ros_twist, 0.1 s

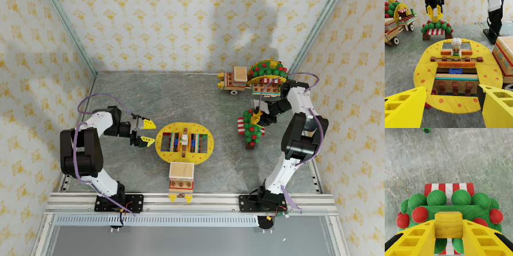R 348 -297 128, 3 56 -83, 100 -6 -1, 28. L 259 166 155, 2 -96 -27, -100 -2 1, 60. Camera -165 3 954, 49 -1 -87, 0 -100 1

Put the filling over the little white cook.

right_twist: {linear: {x: -0.001, y: 0.007, z: 0.079}, angular: {x: -0.03, y: 0.01, z: -0.29}}
right_gripper: {position: 0.000}
left_twist: {linear: {x: 0.000, y: 0.000, z: 0.000}, angular: {x: 0.00, y: 0.00, z: 0.00}}
left_gripper: {position: 0.060}
